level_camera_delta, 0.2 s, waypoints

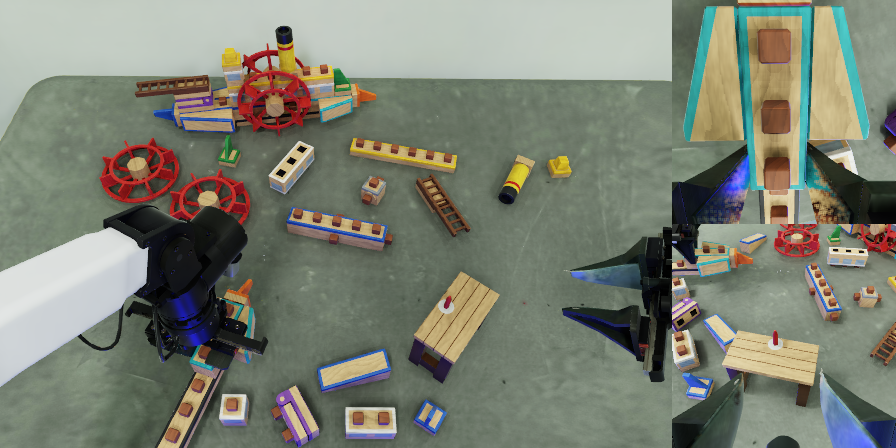R 265 503 270, -79 50 36, 41 0 91, 45. L -161 638 251, -1 100 -5, 95 0 -32, 31. Camera 708, 0 81 58, 100 0 0

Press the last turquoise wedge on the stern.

R500500500499500500501 L502503504503503498469
